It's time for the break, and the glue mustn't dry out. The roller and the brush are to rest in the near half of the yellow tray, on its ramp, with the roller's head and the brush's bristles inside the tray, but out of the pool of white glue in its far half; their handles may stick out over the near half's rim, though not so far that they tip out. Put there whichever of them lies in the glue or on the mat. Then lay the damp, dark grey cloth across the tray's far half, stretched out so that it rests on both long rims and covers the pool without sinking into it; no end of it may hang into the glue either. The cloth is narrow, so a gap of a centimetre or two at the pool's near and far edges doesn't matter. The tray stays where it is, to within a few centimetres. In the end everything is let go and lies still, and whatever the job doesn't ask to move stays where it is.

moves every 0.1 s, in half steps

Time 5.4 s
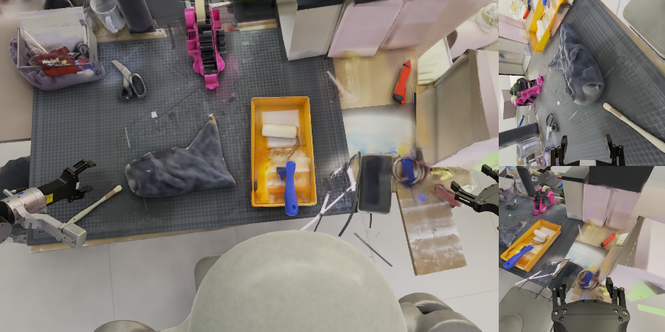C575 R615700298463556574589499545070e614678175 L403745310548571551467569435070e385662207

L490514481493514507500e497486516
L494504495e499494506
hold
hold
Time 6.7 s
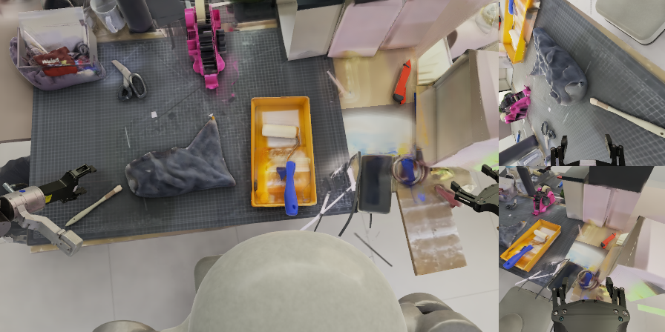C575 R615700298463556574589499545070e614678175 L400748309543578546446562444070e384659211

L496506502508526525500e499486512
L497504506510528527500e499484514
L499500506510532527500e499482514
L504500502510536527500e499480516
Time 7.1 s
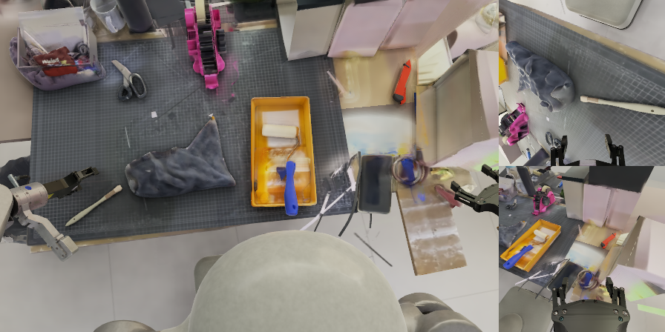C575 R615700298463556574589499545070e614678175 L399749309537583542424553462070e384655214

L504502500509538529500e501480516
L506496503509542529500e501478516
L506496501510544527500e500478518
L507500495508546527500e501478516
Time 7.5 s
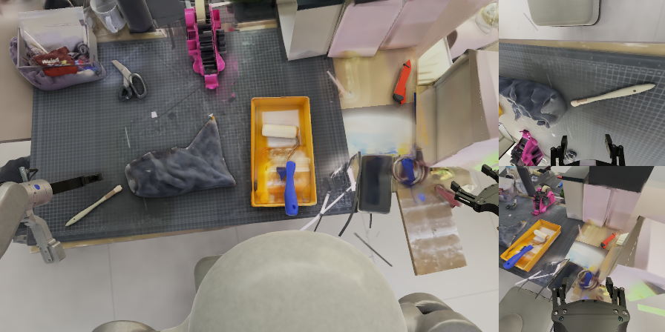C575 R615700298463556574589499545070e614678175 L400749308531588537407536493070e384651217

L507500489504548526500e502478516
L509498487504550526500e502478516
L507502485502548524500e502478516
L506502480500548524500e504478516
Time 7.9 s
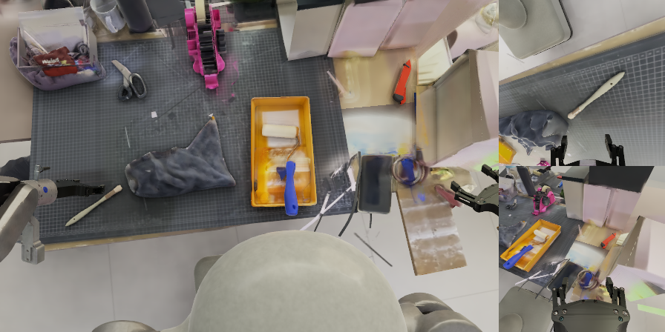C575 R615700298463556574589499545070e614678175 L401750304526593527406518527070e384646221

L500502478498548524500e504478516
L498500476494546522500e505480514
L494500475494544522500e505482514
L492502475494540520500e505482513
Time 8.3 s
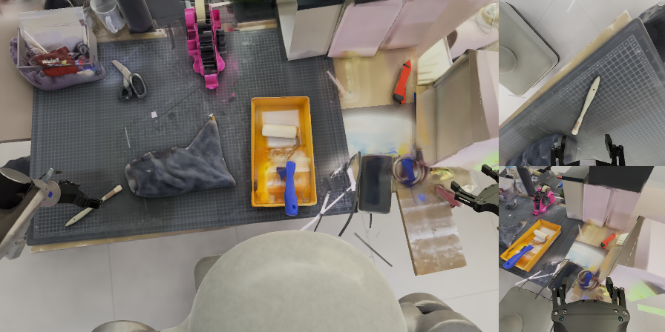C575 R615700298463556574589499545070e614678175 L400750298517597515418506557070e385642224

L488500475492536517500e505484513
L488498479492534517500e505486511
L488496483493530515500e503488510
L489496487495524514500e503490508
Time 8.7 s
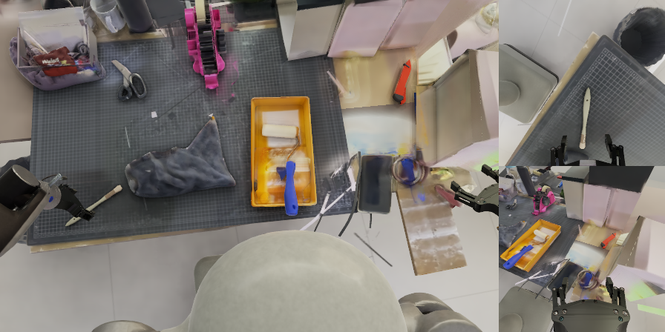C575 R615700298463556574589499545070e614678175 L397750293508600506433501574070e386639226

L489498489495518510500e503492506
L493498491497514506500e502494504
L494498497499508506500e502498502
Le500500500
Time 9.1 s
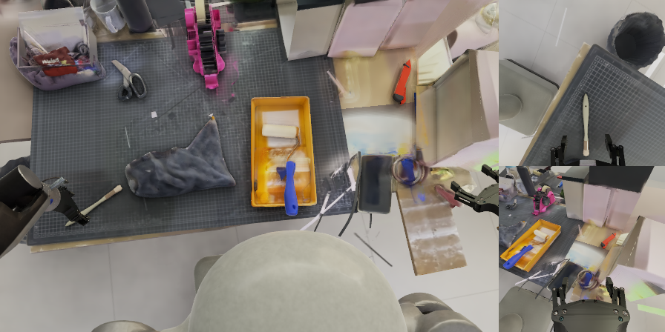C575 R615700298463556574589499545070e614678175 L395750291504600503438500579070e386638227

L504498504
L502500504
L502500504
hold
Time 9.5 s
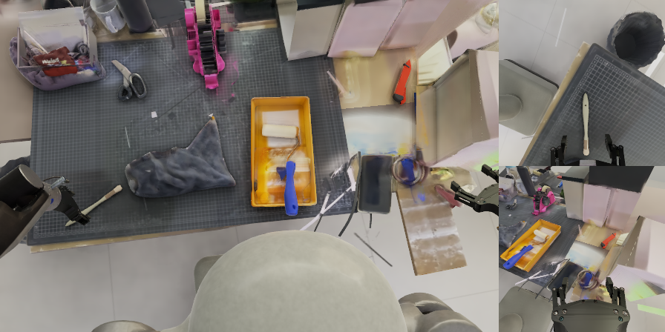C575 R615700298463556574589499545070e614678175 L395750292504600503439500579070e386638227

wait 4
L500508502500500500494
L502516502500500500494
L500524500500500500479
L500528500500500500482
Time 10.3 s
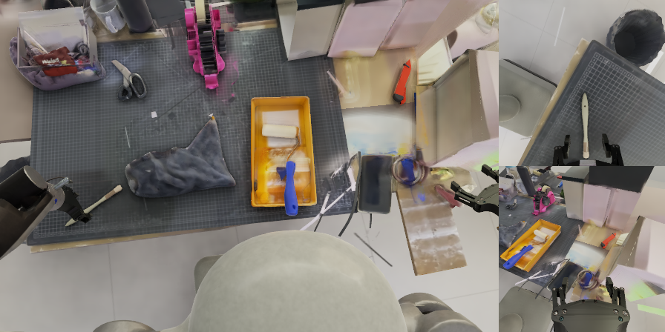C575 R615700298463556574589499545070e614678175 L396754292504600504439499579054e386639229

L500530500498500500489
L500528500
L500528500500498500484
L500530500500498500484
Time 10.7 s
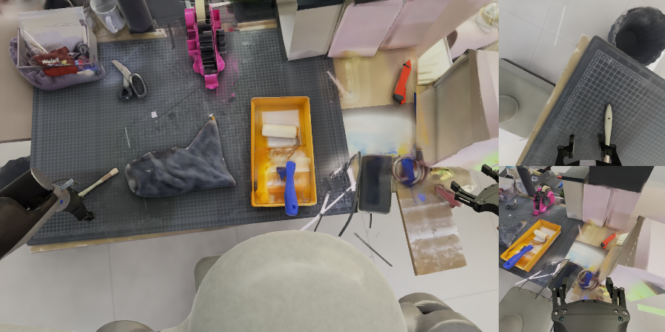C575 R615700298463556574589499545070e614678175 L396759293504600504439500579039e387641233

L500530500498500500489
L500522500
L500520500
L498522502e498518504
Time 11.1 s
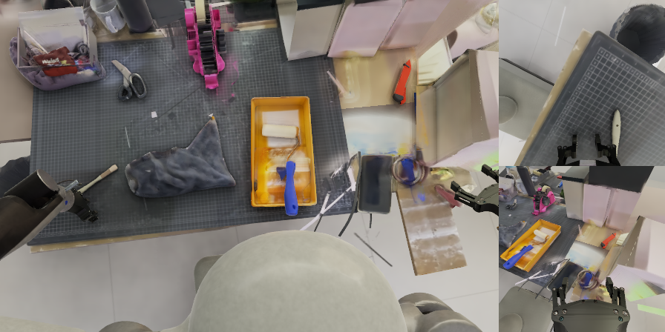C575 R615700298463556574589499545070e614678175 L396764293504600503439500579033e387642236

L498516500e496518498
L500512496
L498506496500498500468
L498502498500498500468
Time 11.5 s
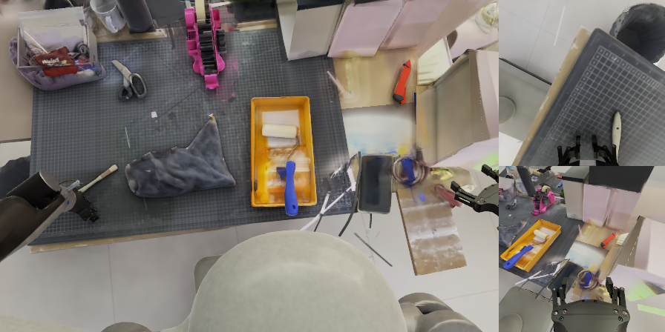C575 R615700298463556574589499545070e614678175 L396766293504600503439499579011e387644236

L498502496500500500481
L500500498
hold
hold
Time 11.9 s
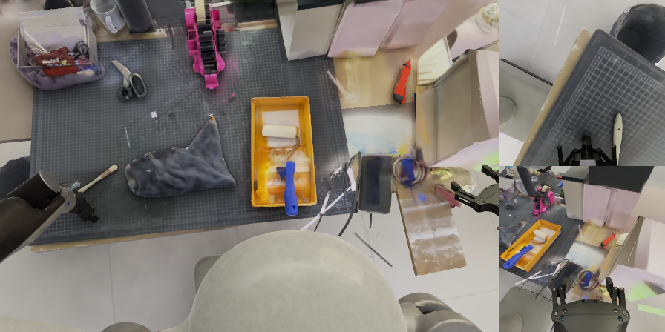C575 R615700298463556574589499545070e614678175 L396766293504600503439500579000e387644236

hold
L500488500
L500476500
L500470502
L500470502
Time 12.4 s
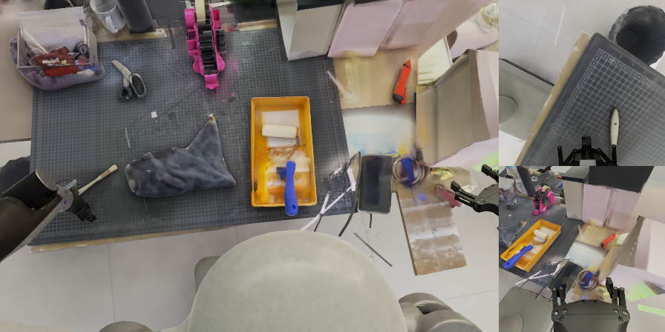C575 R615700298463556574589499545070e614678175 L396761293503600503439500579000e386643233

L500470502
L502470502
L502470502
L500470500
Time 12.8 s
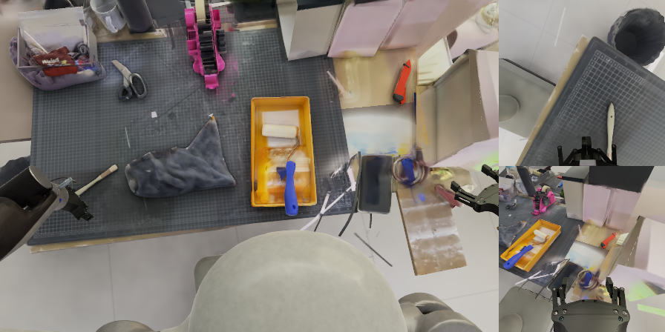C575 R615700298463556574589499545070e614678175 L396756293503600503439500579000e386642229

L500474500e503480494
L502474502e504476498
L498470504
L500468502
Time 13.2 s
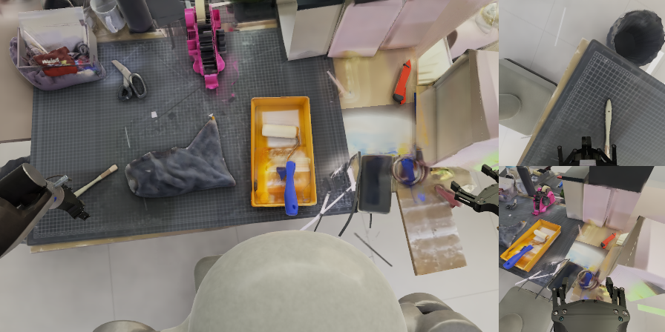C575 R615700298463556574589499545070e614678175 L396750293504600503439500579000e386639228

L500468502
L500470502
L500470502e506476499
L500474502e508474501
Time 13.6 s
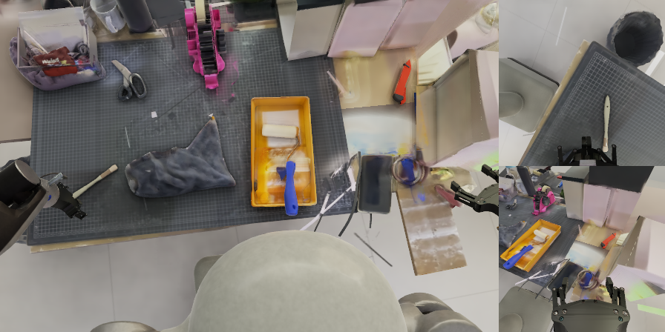C575 R615700298463556574589499545070e614678175 L396744293504600503439500579000e387636226

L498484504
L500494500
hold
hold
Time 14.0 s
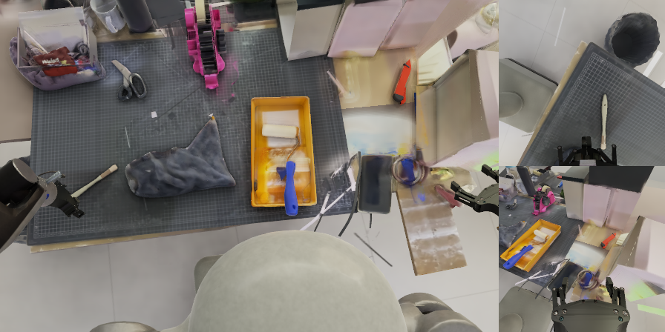C575 R615700298463556574589499545070e614678175 L396743293504600504439499579000e387634226

hold
hold
L499506506498500500514
L497512512500500500507
L492518517500500500516
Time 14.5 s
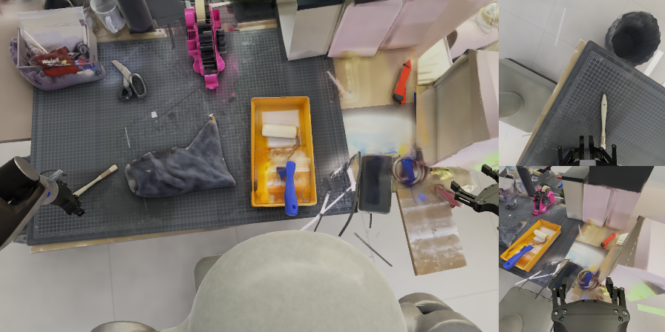C575 R615700298463556574589499545070e614678175 L396744294504600503439500579009e387635228

L492520519500498500511
L490520521500498502508
L490520519
L490518519
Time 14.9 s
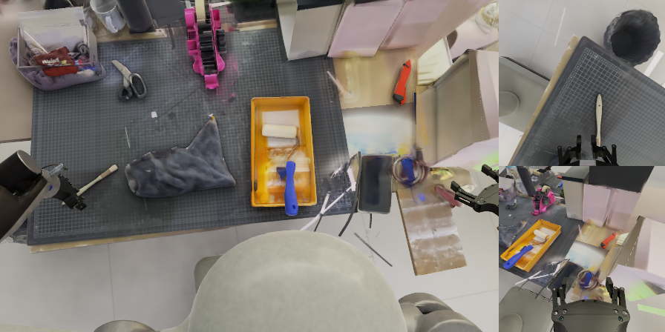C575 R615700298463556574589499545070e614678175 L395748299504600503438500579018e388636234

L492520519500500500515
L492520519500500500515e500520520
L490518517500500500510e499524516
L495518514
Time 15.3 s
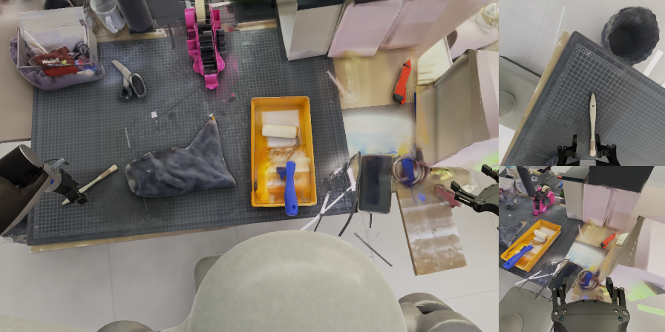C575 R615700298463556574589499545070e614678175 L393752302504600503438500579032e389638238

L495516514
L495514516
L493508509
L496510504500500502507e496520500
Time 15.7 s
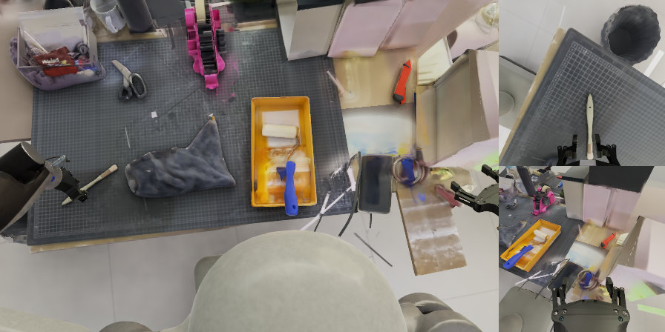C575 R615700298463556574589499545070e614678175 L393754305504600503439500579033e389640241

L497512506500500502507e494522499
L500516502498498498505
L496514502
L498512504
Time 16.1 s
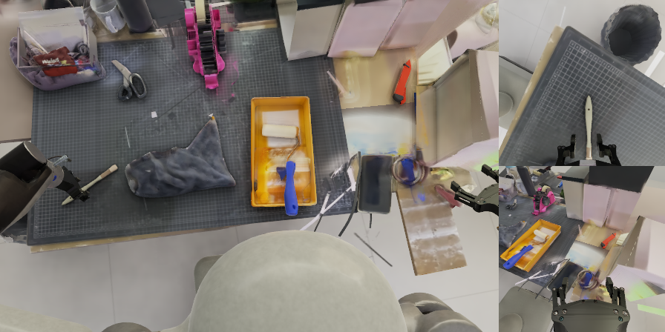C575 R615700298463556574589499545070e614678175 L392757305504600502438501579038e389642242

L498510504
L498508504e496512498
L498508504e496514496
L498508502
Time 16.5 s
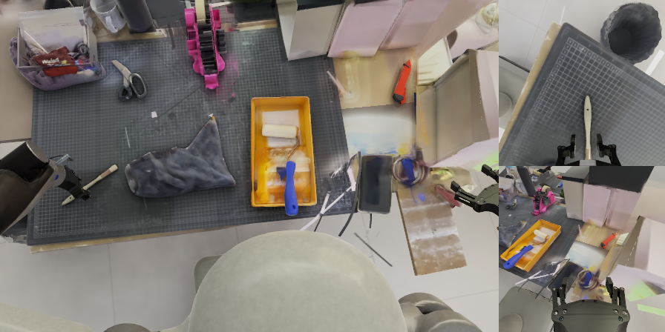C575 R615700298463556574589499545070e614678175 L392758306504600503438501579038e389644242

L496508502
L498508502
L500508502
L498508504
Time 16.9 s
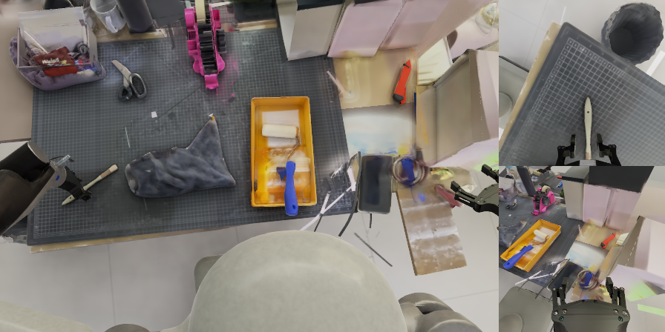C575 R615700298463556574589499545070e614678175 L392760306504600502438501579038e389645243

L497506506
L497506506
L498508504
L498508504
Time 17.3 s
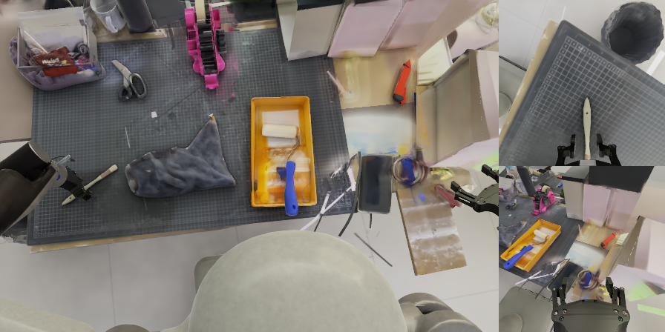C575 R615700298463556574589499545070e614678175 L392761306504600502438501579038e390646244

L498504504
L498502504
Le497508494
Le497506494
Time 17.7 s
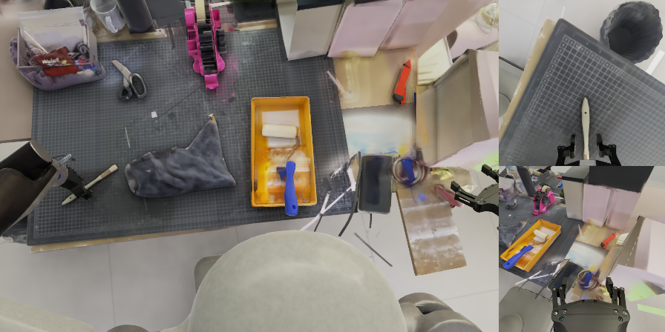C575 R615700298463556574589499545070e614678175 L392761307504600503439500579038e390646244

hold
hold
hold
hold
hold
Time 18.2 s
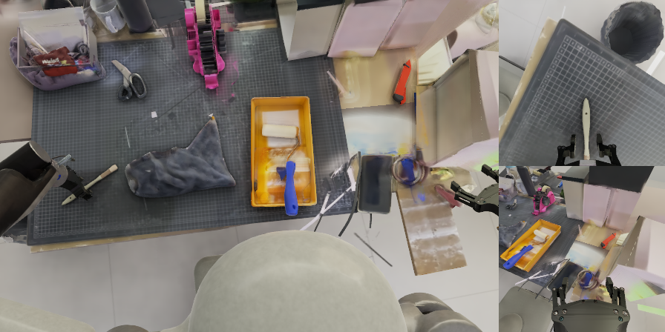C575 R615700298463556574589499545070e614678175 L392761307504600502438501579038e389647244

L498504500
L498508500
L500518502
L500524502502500500500
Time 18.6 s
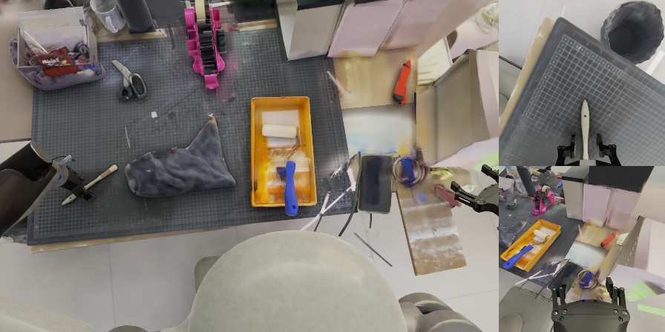C575 R615700298463556574589499545070e614678175 L392764307504600503438500579038e390647245

L500518500
L500512498
L502504502500500500462
L502502500500500500462
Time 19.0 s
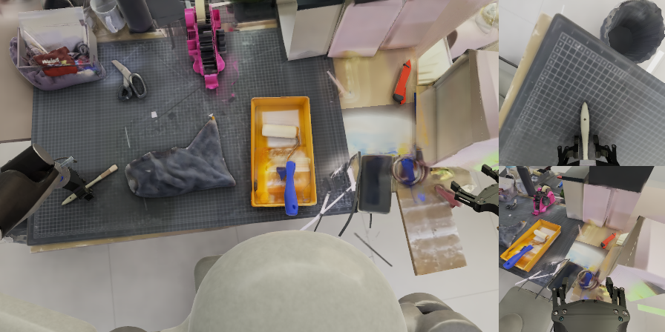C575 R615700298463556574589499545070e614678175 L392766307504600503438500578020e390648246

L500502498500500500475
L500502498500500500488
L500502498500500500488
L500502500500500500488
L502488500
L502476498
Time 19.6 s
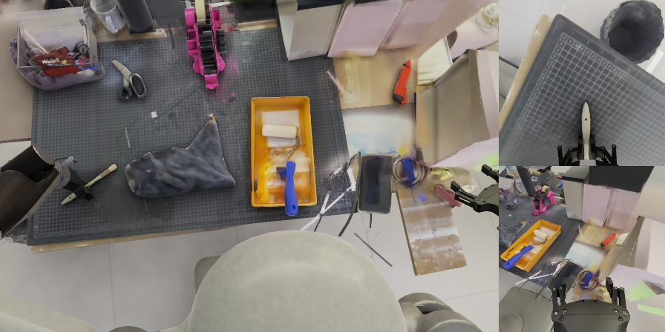C575 R615700298463556574589499545070e614678175 L392764307504600503438500579013e390648245

L500482500
L500482502
L500474500
L500468502
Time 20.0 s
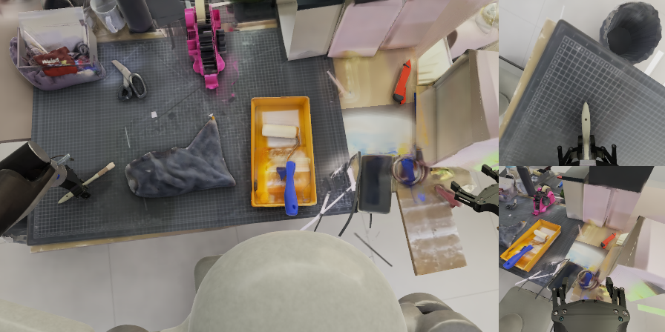C575 R615700298463556574589499545070e614678175 L392760307504600503438500579013e389646243

L500468500
L500468500
L502468502
L502474502
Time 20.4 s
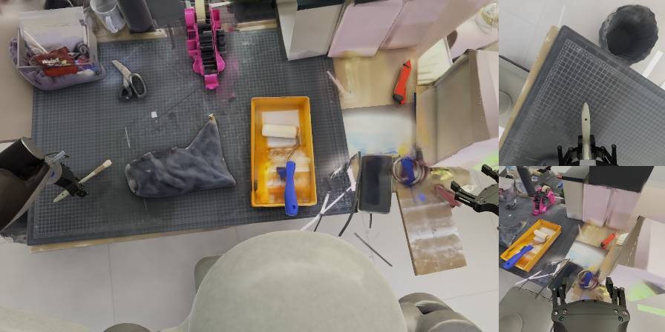C575 R615700298463556574589499545070e614678175 L392754307504600503438500579013e388644240

L500474500
L500470500
L500468502
L500468502
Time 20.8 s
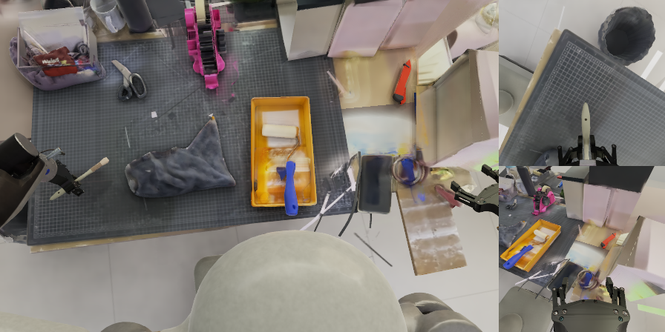C575 R615700298463556574589499545070e614678175 L392748307504600503438500579013e388642238

L500470500
L502470500e503478494
L502474500e504478498
L498482504
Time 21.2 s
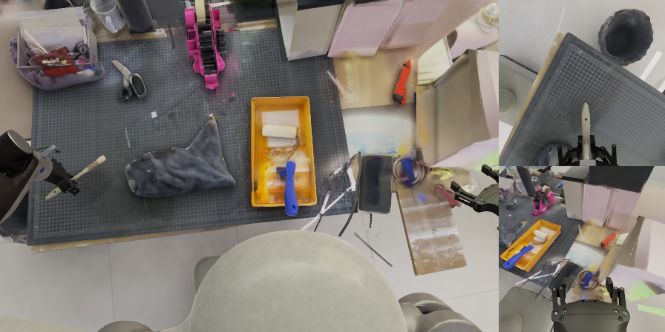C575 R615700298463556574589499545070e614678175 L392743307504600504438500578013e388639237

L500492502
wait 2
Le500498500
L498496502502496500490e500496496
L494492503506492501490e497496488
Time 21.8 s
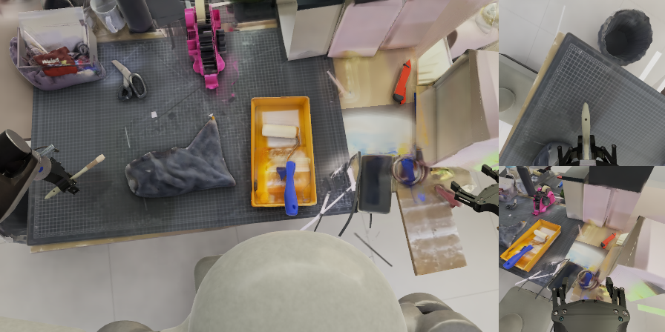C575 R615700298463556574589499545070e614678175 L391742307504600505436499577013e388639236

L487488507510488499490e496496478
L487484507512484497490e495496471
L485482507514480497490e493496465
L486482505516476496490e494498461
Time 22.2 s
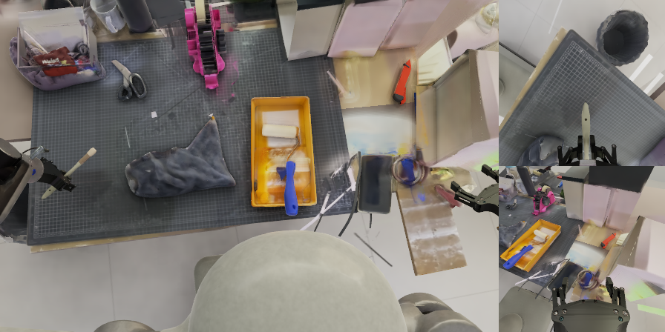C575 R615700298463556574589499545070e614678175 L389740308505599514427493568013e387638230

L487484505517474494490e492502457
L491484505517472494490e492508455
L497488506517470492490e492514455
L508490505517470488490e492520455
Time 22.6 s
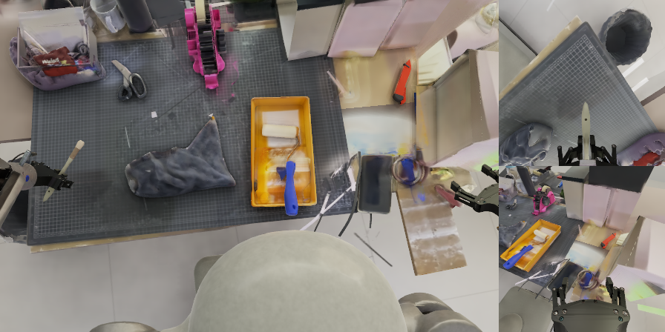C575 R615700298463556574589499545070e614678175 L387737309506596527414491550013e385640221

L516494505515470485490e494526457
L527498509513472485490e494532461
L539502510511474485490e495538467
L555502511510476481490e496542476
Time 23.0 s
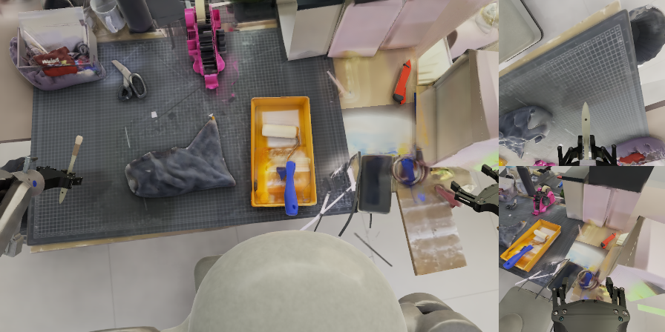C575 R615700298463556574589499545070e614678175 L394738310509593536405498530013e384647214

L569502512508480481490e496546484
L581502516506486480490e497548494
L593498517504490480490e498548504
L599494515499494484490e499546514
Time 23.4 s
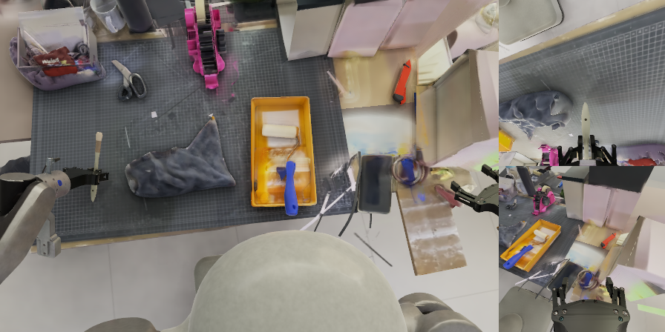C575 R615700298463556574589499545070e614678175 L410739312517590540402511519013e384656213

L605492512497500486490e500544522
L612488510497506486490e501536528
L608484504497510490490e503528534
L602478502497512494490e502522538
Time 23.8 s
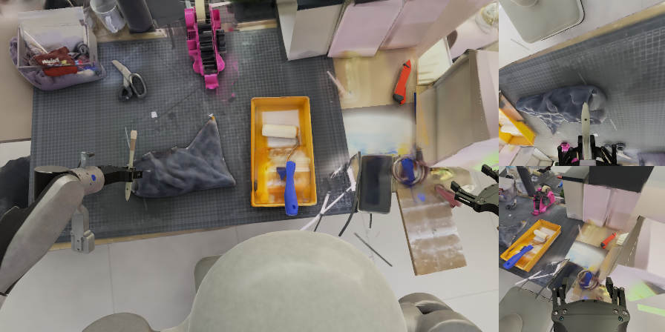C575 R615700298463556574589499545070e614678175 L432738312526590535404520522013e384663219

L595478495496514498490e504516543
L587476490496518502490e504508543
L576478487496518504490e504502543
L563478488498518504490e504498539
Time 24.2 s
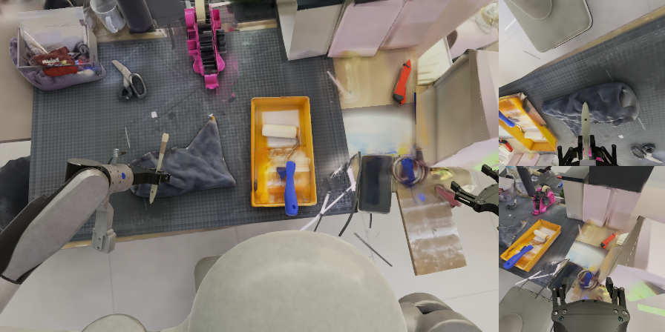C575 R615700298463556574589499545070e614678175 L449734309529591528407520532013e385665227

L554480485497518506490e505496535
L542482484499516508490e505494531
L534486485499514508490e504492524
L523490488499510506490e504492520
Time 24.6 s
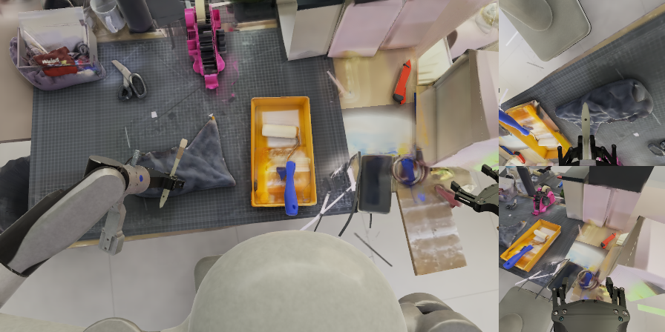C575 R615700298463556574589499545070e614678175 L457731305527593523410516541013e386664233

L515492493500508504490e503492514
L509494495e501494508
L504496498e502498504
hold
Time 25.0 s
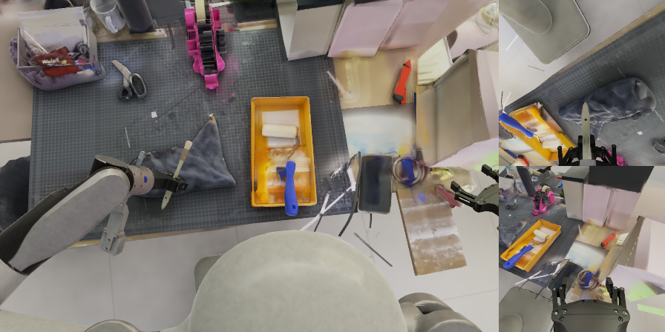C575 R615700298463556574589499545070e614678175 L458730304527594522411515543013e386663235

hold
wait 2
L508500503e501502506
L529502507497500494490e506504523
L561504512493498487490e514506543
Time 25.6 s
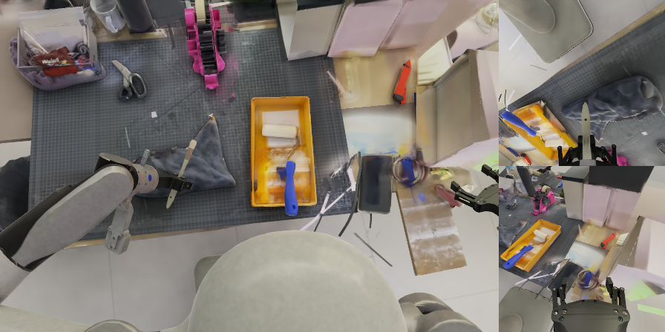C575 R615700298463556574589499545070e614678175 L463731305530593521411519542013e388663239

L587506514490494483490e524506565
L605508514484494482490e535504582
L615512511479494484490e547500595
L620514505477490490490e561492602
